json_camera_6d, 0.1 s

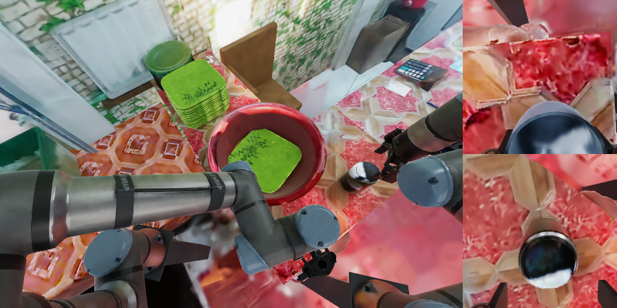R 452 34 597, 2 43 90, -37 84 -39, 87. L 187 271 622, 9 46 88, -87 46 -15, 76. Camera 962, -10 -46 -88
{"right": {"position": [0.452, 0.034, 0.597], "rotation": [0.930, 0.324, -0.174, -0.367, 0.843, -0.393], "gripper": 0.087}, "left": {"position": [0.187, 0.271, 0.622], "rotation": [0.476, 0.759, -0.444, -0.874, 0.463, -0.146], "gripper": 0.076}}

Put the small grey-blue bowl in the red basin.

{"right": {"position": [0.452, 0.034, 0.597], "rotation": [0.930, 0.324, -0.173, -0.367, 0.843, -0.393], "gripper": 0.087}, "left": {"position": [0.170, 0.214, 0.559], "rotation": [0.476, 0.759, -0.443, -0.874, 0.465, -0.143], "gripper": 0.036}}
